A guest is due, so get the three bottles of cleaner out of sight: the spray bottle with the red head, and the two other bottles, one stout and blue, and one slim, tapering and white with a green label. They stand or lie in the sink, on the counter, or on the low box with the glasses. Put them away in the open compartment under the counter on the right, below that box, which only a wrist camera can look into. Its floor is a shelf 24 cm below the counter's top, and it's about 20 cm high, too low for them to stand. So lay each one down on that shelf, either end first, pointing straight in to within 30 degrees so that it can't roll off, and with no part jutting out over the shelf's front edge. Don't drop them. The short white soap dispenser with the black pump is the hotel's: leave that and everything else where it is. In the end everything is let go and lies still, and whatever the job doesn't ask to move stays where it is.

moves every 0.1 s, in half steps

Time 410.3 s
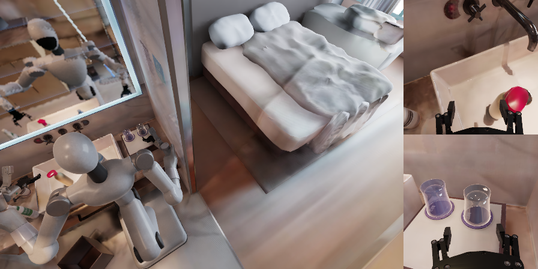C557 R390830464429526565567500574071e458808344 L233799365486560578599502516070e292796265

R485498493498494499500
R468496485498488496500
R435490470498478493500
R412488460495470491500
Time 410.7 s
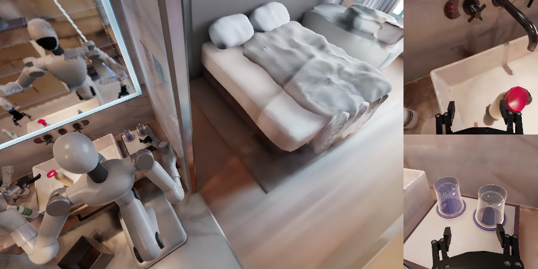C557 R381829460423531556559500581071e460808347 L233799365486560578599502516070e292796265

R394482448494462488500
R386478442497460488500
R382476436497458488500
R385478433497458488500
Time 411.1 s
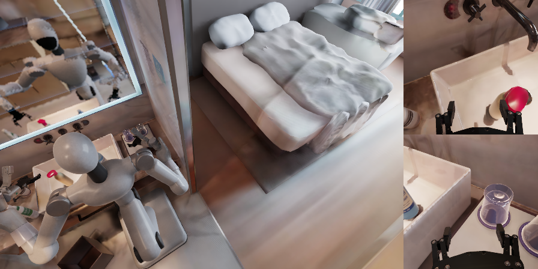C557 R359827447414541532535500594071e463810362 L233799365486560578599502516070e292796265

R389478437500460487500
R391480438501460486500
R397480440501462486500
R403484442504466485500
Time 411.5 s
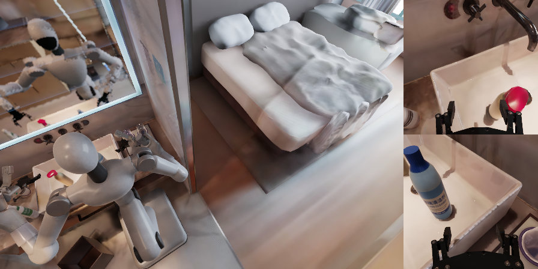C557 R338826433414551507509500600071e458813384 L233799365486560578599502516070e292796265

R410490443504466485500
R414492441504466485500
R430496453504472485500
R439496458504478488500
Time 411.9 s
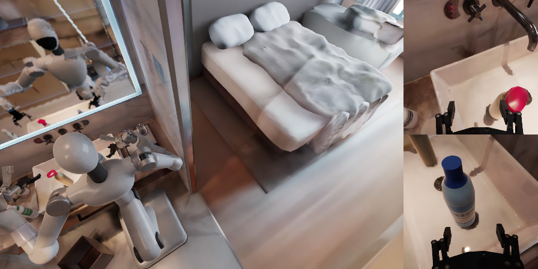C557 R323826421421561490487500599071e446814401 L233799365486560578599502516070e292796265

R456496471503484492500
R469494478502488494500
R486498492502494497500
R492496497
